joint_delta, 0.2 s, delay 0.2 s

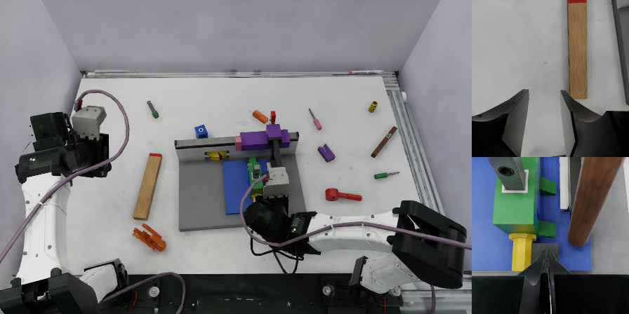R joints 67 81 34 -4 50 43, 224 -78 73, 87 7 -50, 8 -100 0, 0. L joints 14 64 62 -51 15 19, 271 345 201, 64 -10 -76, -15 -99 0, 35. Camera -168 9 954, 52 0 -86, -1 -100 0

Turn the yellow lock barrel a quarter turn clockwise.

R492516483542495488500 L500500500500500500501
